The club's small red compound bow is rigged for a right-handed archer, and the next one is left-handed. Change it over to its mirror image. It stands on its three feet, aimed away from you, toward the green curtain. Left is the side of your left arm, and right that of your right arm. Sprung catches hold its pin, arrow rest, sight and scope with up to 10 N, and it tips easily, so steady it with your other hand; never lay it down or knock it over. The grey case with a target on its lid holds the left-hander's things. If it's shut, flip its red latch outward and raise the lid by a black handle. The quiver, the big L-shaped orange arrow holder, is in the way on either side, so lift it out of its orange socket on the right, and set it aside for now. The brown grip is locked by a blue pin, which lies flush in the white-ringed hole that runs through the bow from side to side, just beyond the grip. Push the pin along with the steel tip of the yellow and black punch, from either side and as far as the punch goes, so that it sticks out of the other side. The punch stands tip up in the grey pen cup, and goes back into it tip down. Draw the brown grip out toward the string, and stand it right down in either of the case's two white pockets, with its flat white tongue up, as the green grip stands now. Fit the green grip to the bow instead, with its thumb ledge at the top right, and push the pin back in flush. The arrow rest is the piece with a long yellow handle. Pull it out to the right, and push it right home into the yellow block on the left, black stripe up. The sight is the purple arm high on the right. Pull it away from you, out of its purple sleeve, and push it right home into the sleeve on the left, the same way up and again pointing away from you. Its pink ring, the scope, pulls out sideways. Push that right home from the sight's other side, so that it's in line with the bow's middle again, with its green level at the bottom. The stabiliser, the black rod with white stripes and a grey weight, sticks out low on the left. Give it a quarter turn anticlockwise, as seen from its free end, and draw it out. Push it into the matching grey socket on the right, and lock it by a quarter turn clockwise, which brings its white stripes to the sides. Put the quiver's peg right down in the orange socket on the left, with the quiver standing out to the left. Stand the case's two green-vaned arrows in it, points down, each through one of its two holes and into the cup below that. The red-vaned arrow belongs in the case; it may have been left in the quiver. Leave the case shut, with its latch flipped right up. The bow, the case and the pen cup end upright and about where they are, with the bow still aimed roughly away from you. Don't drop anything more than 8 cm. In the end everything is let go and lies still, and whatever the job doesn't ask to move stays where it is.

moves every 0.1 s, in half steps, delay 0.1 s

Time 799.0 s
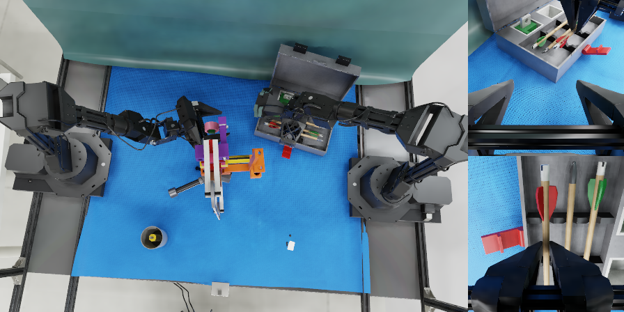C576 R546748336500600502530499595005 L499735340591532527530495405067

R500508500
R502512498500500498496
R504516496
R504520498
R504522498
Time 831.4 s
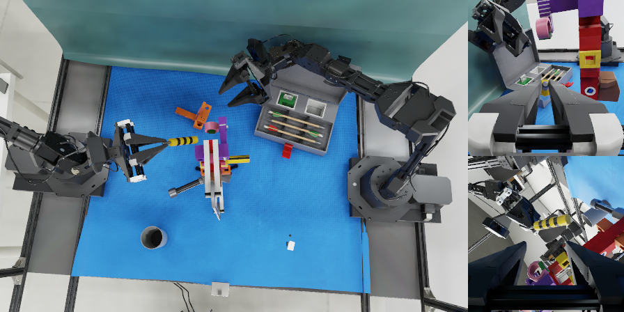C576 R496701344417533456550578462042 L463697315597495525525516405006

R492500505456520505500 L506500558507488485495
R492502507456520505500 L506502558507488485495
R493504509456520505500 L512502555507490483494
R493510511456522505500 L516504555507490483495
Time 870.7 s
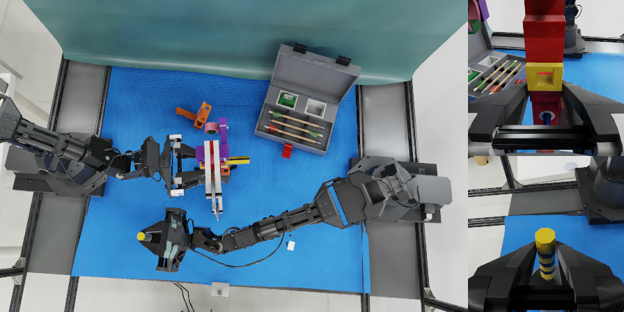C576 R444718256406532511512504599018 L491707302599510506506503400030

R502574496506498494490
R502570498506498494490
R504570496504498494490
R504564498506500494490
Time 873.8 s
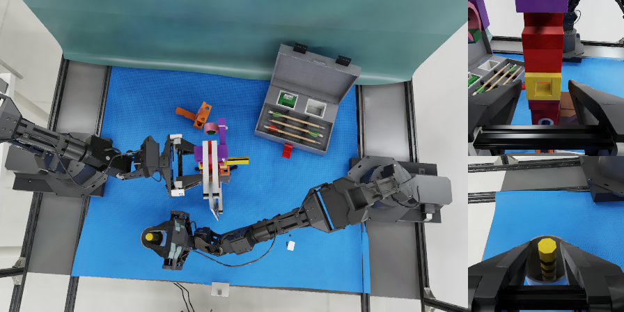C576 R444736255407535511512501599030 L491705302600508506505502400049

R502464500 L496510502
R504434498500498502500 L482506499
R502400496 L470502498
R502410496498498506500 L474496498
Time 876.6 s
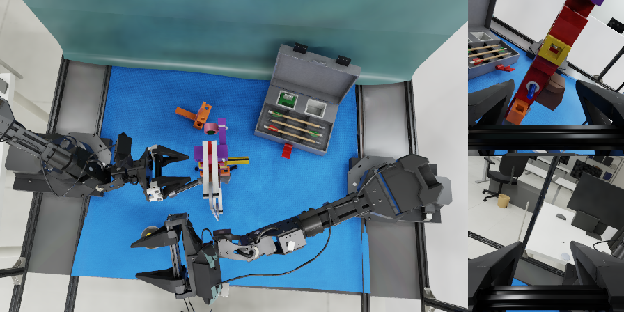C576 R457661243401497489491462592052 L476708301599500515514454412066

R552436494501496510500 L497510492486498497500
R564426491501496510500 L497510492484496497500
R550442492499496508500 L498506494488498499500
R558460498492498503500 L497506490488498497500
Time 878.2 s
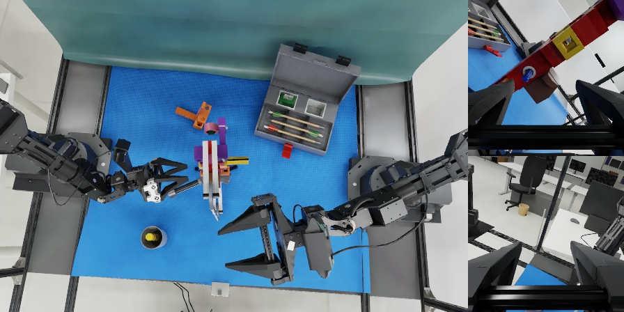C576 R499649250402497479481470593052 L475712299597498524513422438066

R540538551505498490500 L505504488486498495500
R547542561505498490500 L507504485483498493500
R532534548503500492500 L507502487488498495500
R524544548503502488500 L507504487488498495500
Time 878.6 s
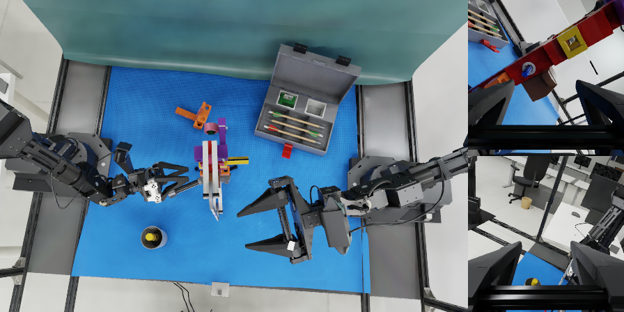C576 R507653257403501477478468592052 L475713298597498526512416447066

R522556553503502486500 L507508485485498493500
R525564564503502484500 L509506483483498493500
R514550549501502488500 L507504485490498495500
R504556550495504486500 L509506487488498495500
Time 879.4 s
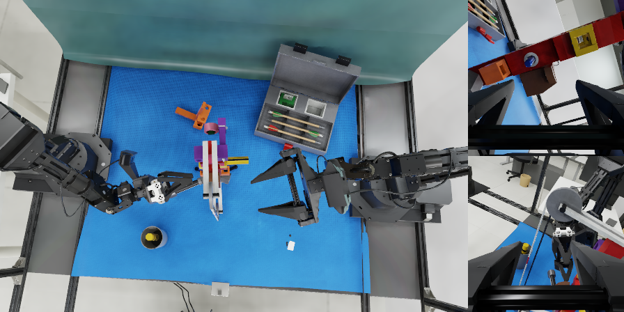C576 R513667275403513480477470593052 L478716295595496530508407465066

R484560557483512485500 L511508485486498495500
R479570570481516481500 L511508483483498493500
R482560555483512485500 L509506485488498495500
R482558553481514487500 L509506487488498495500
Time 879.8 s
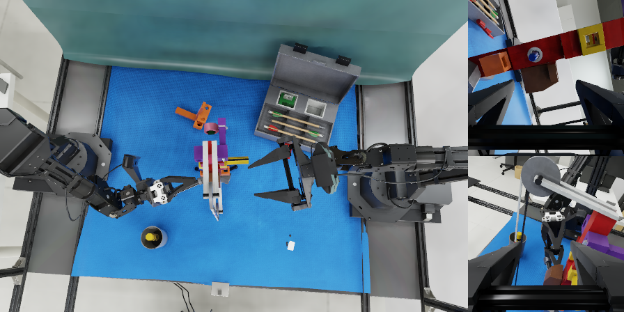C576 R512674284403517485482478596052 L479718294594497533505403474066

R480558556481516487500 L509506487488498495500
R480558558479516487500 L509506487488498495500
R482554551481514487500 L509506487490498497500
R487546539485510489500 L507504487494500496500
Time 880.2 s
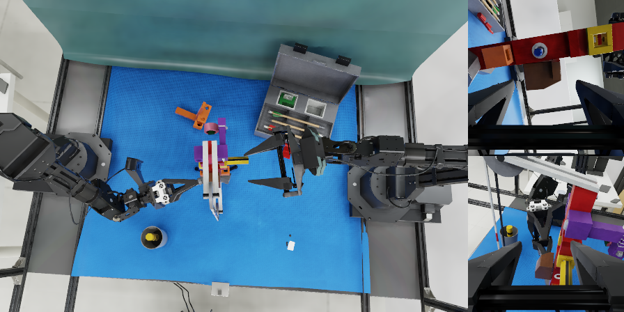C576 R510680292403521491488487598052 L480719293594497535503402483066

R488540531487508491500 L505502488494500496500
R490536527487508493500 L505502488
R490534527489508493500 L505502490496500498500
R492532525491508493500 L503502490
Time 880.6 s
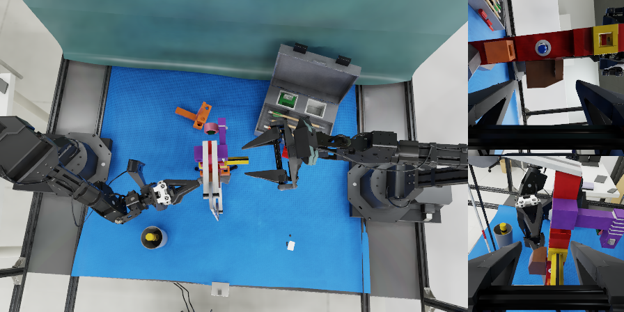C576 R509683296403522494492493599052 L481720292593497536502401487066

R492532523491506493500 L503500490498500498500
R492532523491506493500 L503500490496500498500
R492530525492506495500 L503500490
R493528521492506495500 L503500490
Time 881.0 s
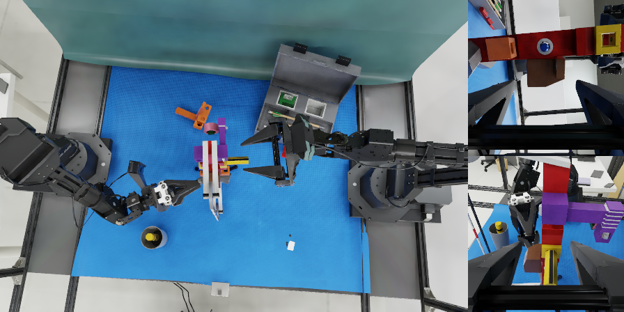C576 R508685299403524496495495600052 L481721292593498537502401490066

R495526514494504494500 L503500492
R497524508494502494500 L501500492
R497522508496502494500 L501500492
R496520506496502496500 L501500492
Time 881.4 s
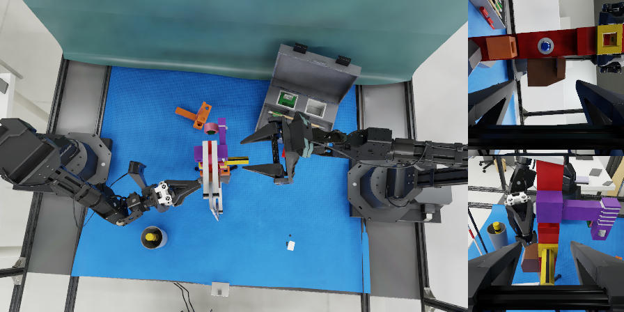C576 R508686300403524497496496600052 L482721292593498537501400490066

R495520508496502496500 L502498494
R497516508 L500498496
R498508504
hold
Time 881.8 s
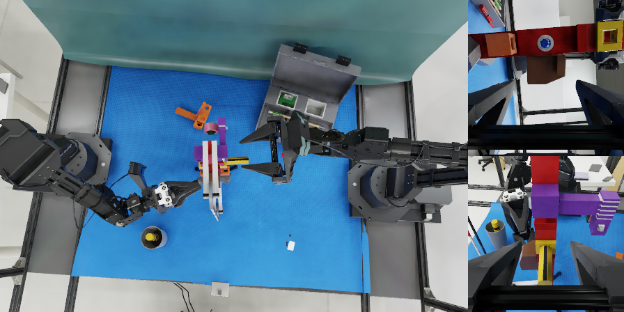C576 R507688301403525497497498600052 L482721291593497537501400490066

hold
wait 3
R486504497 L512500505500500500500
R472508496 L525500508
R460506495 L533500514498500498500
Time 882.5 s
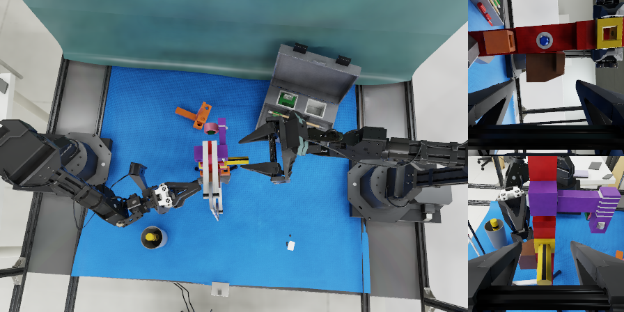C576 R506690302404527498497499600052 L483721290593497536501401490066

R455494491 L534500522
R459490491 L532498520
R465490493 L527500516496500500500
R473488492 L519500513
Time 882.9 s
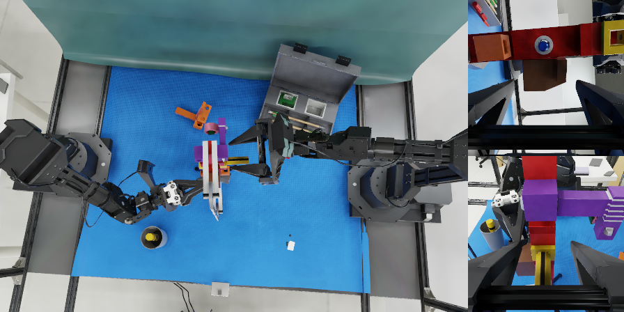C576 R500692302404528498498499600052 L488720292594497535500401490066

R477486494 L515500511
R477486492 L515498513
R477486492 L517500515
R479486491500500506500 L517500515
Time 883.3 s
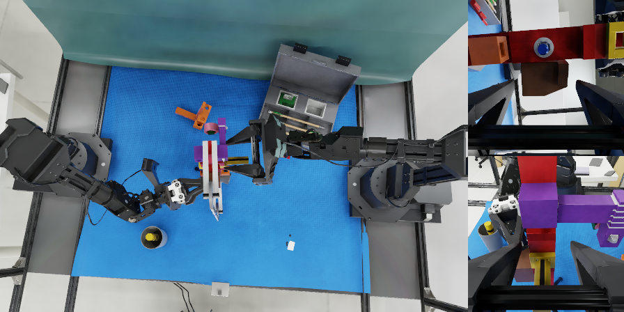C576 R497693301404528498498499600052 L490720292594497534500400490066

R479484491 L515500515
R485482491 L511500511
R489482493 L507500510
R493482492 L505498508
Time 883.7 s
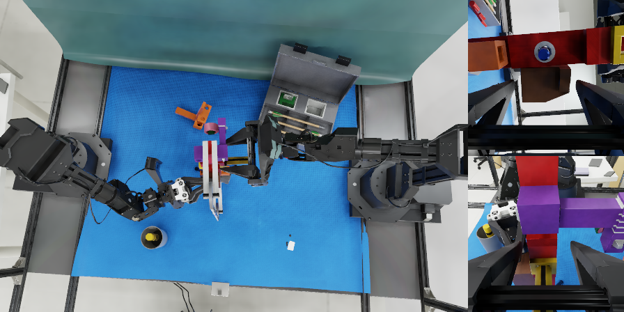C576 R495694301404527499499500600052 L492721293594497535501401490066

R494480494 L503498508
R493480492 L503498510
R493482492 L503498508
R495484492 L500498506
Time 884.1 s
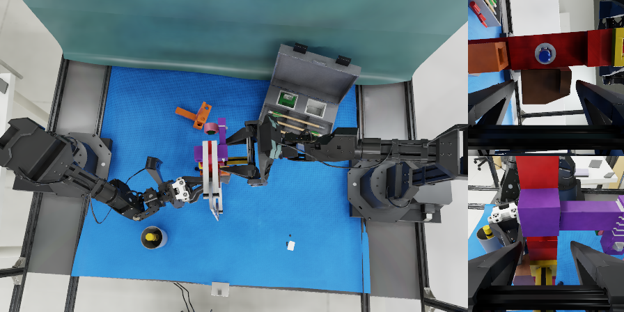C576 R494693301404527499499500600052 L493721294594497535501400491066

R498490494
R498494498
R500494500
hold
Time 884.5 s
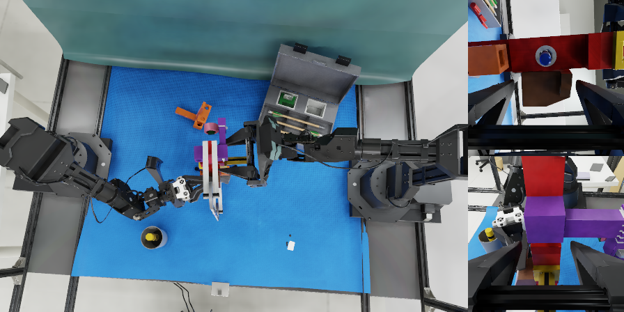C576 R494692300403526498498499600052 L493721294594497535501400491066

hold
R500500500500500500460 L500498500500502500460
R500498500500500500460 L500498500500502500460
R500500500500500500462 L500498500500500500460
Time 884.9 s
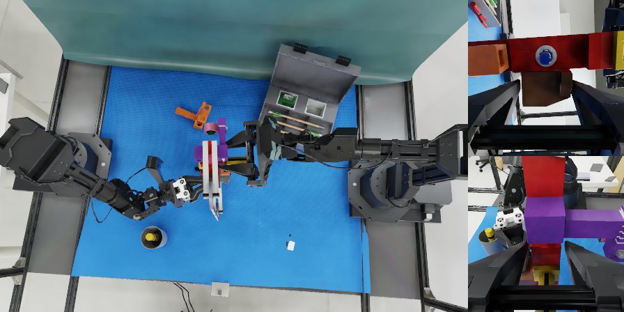C576 R494692300403526498498499600035 L493721294594497535501400491050

R500498500500500500471 L498500502500500500460
R500498500500500500471 L498500500500500500460
R500500500500500500471 L498500500500500500460
hold
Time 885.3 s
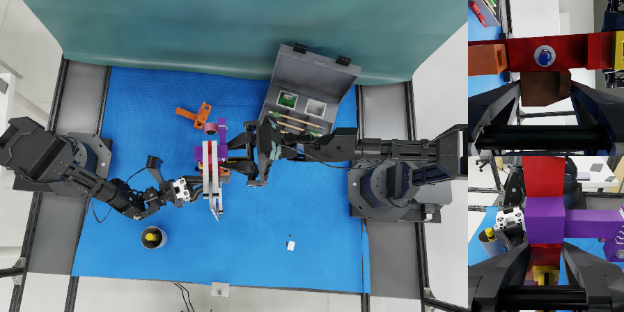C576 R494692300403526498498499600030 L493720294594497535500400491048

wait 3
L500500496
L499500492
L499500488
L501500484
L501500482
L502500478
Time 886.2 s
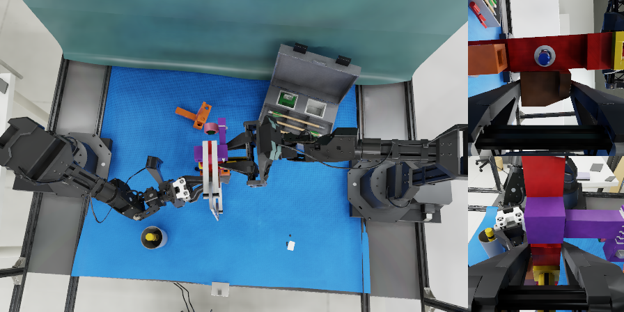C576 R494692300403526498498499600030 L493720294593497536500400492048

L502500474
L502502470
L502502472
R500500506 L502502468
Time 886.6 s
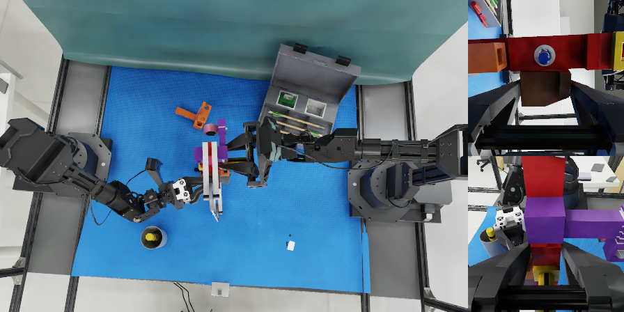C576 R494692299403526498497499600030 L493720293593498537501400493048

R502498506 L503502464
R502498506 L503502458504506500490
R500500506 L503502460504504500490
R500500506 L504502468
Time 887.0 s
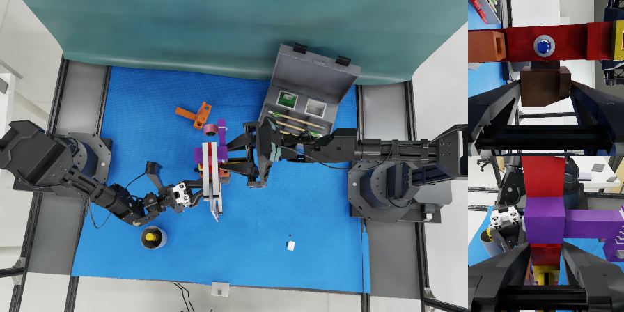C576 R494692299403526498497499600030 L493720291593498537501400493048

R502498506 L504502468
R500500506 L502502466
R500500506 L502502470
L502502472504506500490
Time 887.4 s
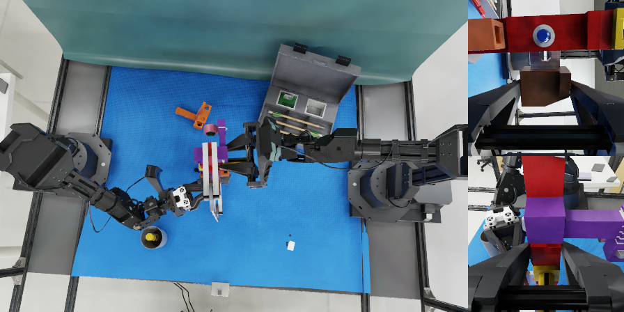C576 R494692299403526498497499600030 L493720289593498537501400493048

L502502478
L505504482
L503504488
R502498496 L503504488
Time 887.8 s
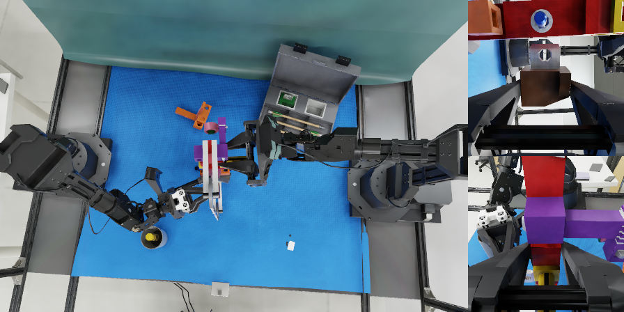C576 R494692301403526498498499600030 L493720287593498536500400493048

R502498496 L503502490
R500500496 L503502492
R500500496 L502500496
R500500496
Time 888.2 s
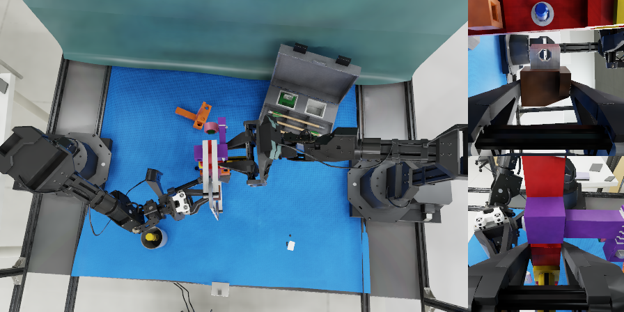C576 R494692301403526498498499600030 L493720286594497535500400491048

R500500496
R500500496
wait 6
R500500498500500500521 L482500499
R500500498500500500521 L464500499
R500500498500500500518 L438502499
L420496500
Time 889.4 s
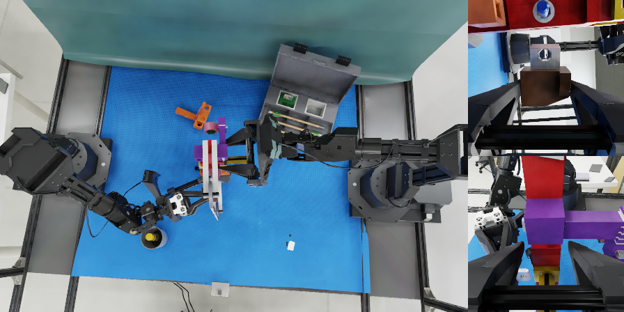C576 R494691301403525499498500600048 L490721285594497535501400490048

L438494503
R500504498 L439486512500498500490
L431478523502498502490
L447480520
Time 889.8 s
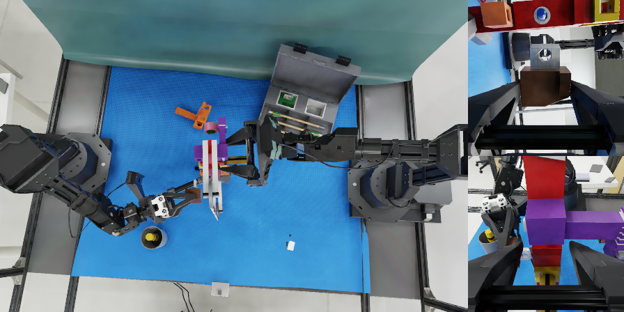C576 R494691300403525498498499600050 L479720284594497535501401490048

R514498501 L465482539514500503490
R528494502 L475482568529500506490
R528498502 L483484565525498506490
R545498507 L489486573529498506490
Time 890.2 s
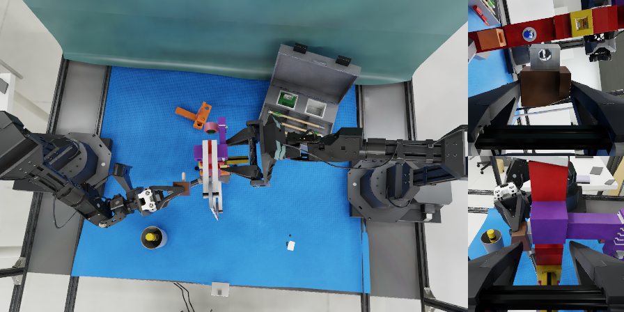C576 R496689300403524498497499600050 L473716290594495533502402480048

R561498510 L492490577535502509490
R549498512 L493494567527500508490
R538506519503502492500 L497498568529500510490
R530514522503502488500 L501500572535504511490
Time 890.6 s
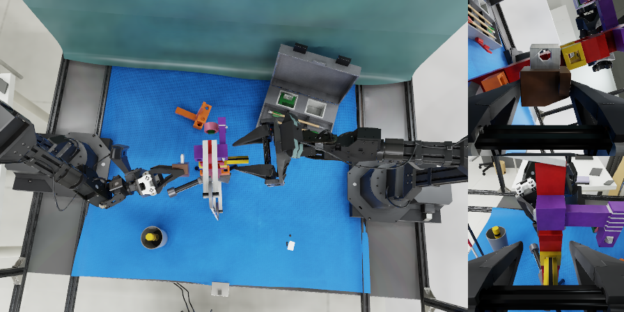C576 R504687300403524497497499600050 L473713300595492531505407463048

R524516530505502486500 L508502586541502513490
R521516535507502485500 L511504589543502513490
R517518539507502483500 L516504583543504513490
R515512541509504483500 L520504579543504515490
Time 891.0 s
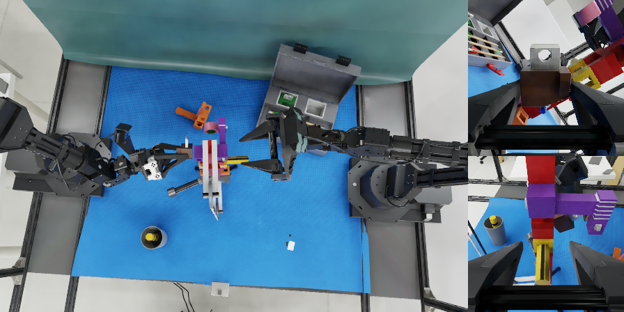C576 R507688303405531498497498600050 L476711313596491527509420441048

R516506549511504483505 L524504576543504515490
R518502555511504481505 L527502574543506513490
R523504567512504477500 L538496575543506513490
R526504576514506471500 L544498577543504515490
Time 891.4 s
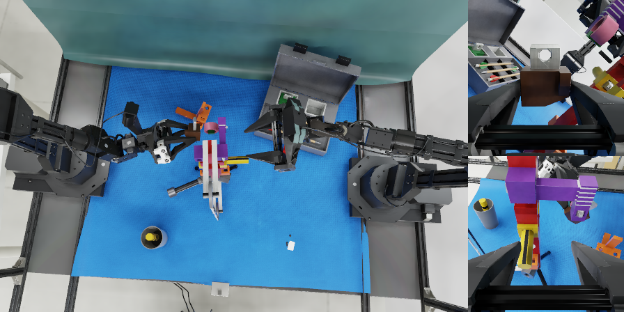C576 R510689309409542499497495600054 L480710326597491521511440421048

R530506582514506469500 L549498573541504515490
R530508586514506467500 L551496570539504513490
R521510565508506477500 L536498552527502510490
R519512563508508477500 L538498551525502510490
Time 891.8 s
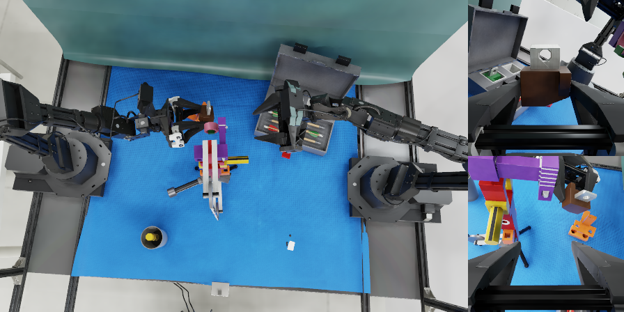C576 R516690320418557504496487599054 L489709337599493515512463408048

R519512567508508473500 L548492555529502510490
R516508561506508477500 L542494551525500510490
R519510565506508477500 L546494553525500510490
R521510567506506475500 L556492554527500510490
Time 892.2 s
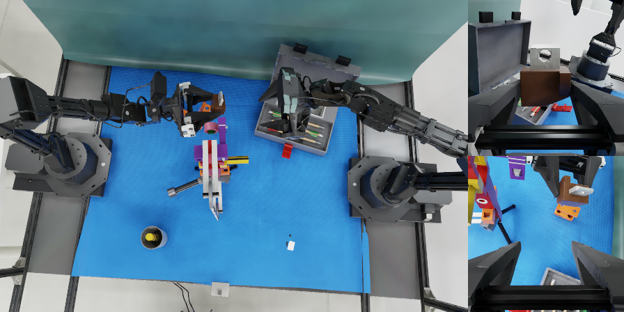C576 R519691329426567509496483598054 L497707343599497511510481402048

R519508563507508479500 L550492551523500508490
R521510565506508477500 L554492552523500508490
R521508565506508477500 L562494552527500510490
R521508563506508477500 L560496548525498508490
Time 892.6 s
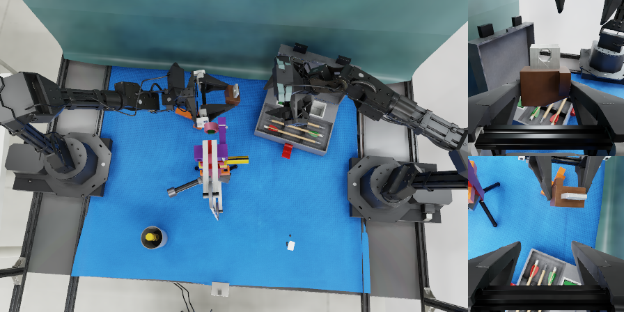C576 R523692337437576513494478597054 L507706349600501508508498400048

R523508563506508477500 L563498544525498508490
R523508565506508477500 L569500545527500508490
R520506561507508479500 L563500542523500508490
R520508559507508481500 L557500538521498507490
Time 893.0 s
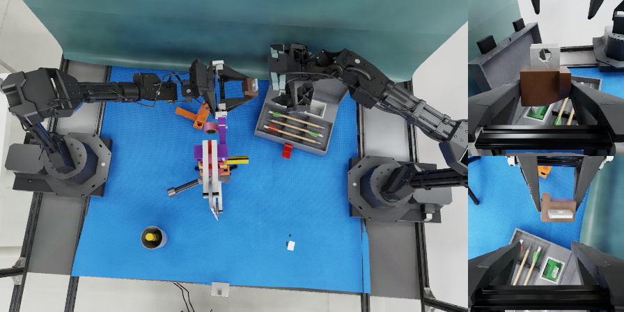C576 R527693346448584518492475597054 L519707354600506506505517402048

R516506553507506483500 L551498534518498505490
R511506539503506490500 L536496525510498503490
R500516528502504494500 L517492519
R492524523 L505488514
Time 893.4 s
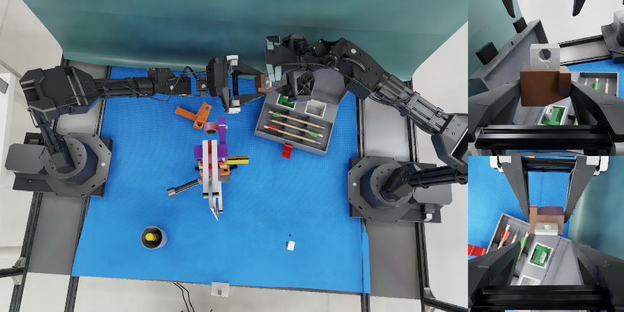C576 R529694352456588521492473596054 L526708358599509506503528404048

R491522519 L501488510
R491522517 L501486512498496496490
R491524515 L501486510496496496490
R491526513 L501486510496496496490
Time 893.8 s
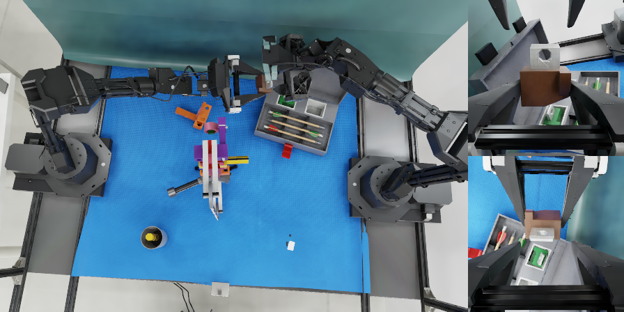C576 R528696354457587522492472596054 L527709358599509506503529404048

R493528511 L501488508
R497528510 L500490506
R497526508 L498494506
R495528508 L498494504
